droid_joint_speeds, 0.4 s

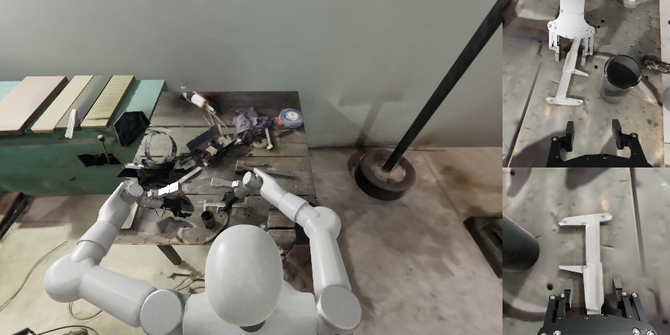R joints 79 2 -92 -47 47 27 49, 514 154 22, 1 62 -79, 100 -1 0, 49. L joints -102 69 120 -76 -57 -1 -67, 444 305 96, 15 -69 -71, -98 -22 0, 49. Camera -87 -14 1081, 62 2 -79, 2 -100 -2

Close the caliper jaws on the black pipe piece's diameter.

[0.16, 0.19, 0.06, -0.26, 0.05, 0.16, 0.06, 0.29, 0.00, 0.00, 0.00, 0.00, 0.00, 0.00, 0.00, 0.29]
